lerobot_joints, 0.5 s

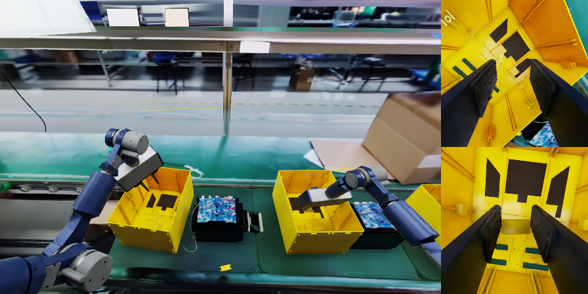R joints -61 62 65 -72 35 72 5, 606 -364 105, 32 6 -95, 13 -99 -2, 32. L joints -123 -106 103 -75 8 95 -60, 638 266 215, 27 -5 -96, 65 -73 22, 37. Torso joints 646. Base. Camera 115 0 854, 76 0 -65, 0 -100 0
{"right_j1.pos": -61.0, "right_j2.pos": 61.8, "right_j3.pos": 64.6, "right_j4.pos": -72.0, "right_j5.pos": 35.1, "right_j6.pos": 71.6, "right_j7.pos": 5.3, "right_grip.pos": 38, "left_j1.pos": -123.0, "left_j2.pos": -105.8, "left_j3.pos": 103.2, "left_j4.pos": -75.4, "left_j5.pos": 8.2, "left_j6.pos": 95.3, "left_j7.pos": -59.7, "left_grip.pos": 43, "t1.pos": 646.0, "forward.pos": 0.0, "left.pos": 0.0, "turn_left.pos": 0.0}

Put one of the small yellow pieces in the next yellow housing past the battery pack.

{"right_j1.pos": -65.0, "right_j2.pos": 70.3, "right_j3.pos": 73.2, "right_j4.pos": -60.0, "right_j5.pos": 24.3, "right_j6.pos": 73.3, "right_j7.pos": 9.6, "right_grip.pos": 33, "left_j1.pos": -123.0, "left_j2.pos": -105.8, "left_j3.pos": 103.2, "left_j4.pos": -75.4, "left_j5.pos": 8.2, "left_j6.pos": 95.3, "left_j7.pos": -59.7, "left_grip.pos": 43, "t1.pos": 646.0, "forward.pos": 0.0, "left.pos": 0.0, "turn_left.pos": 0.0}
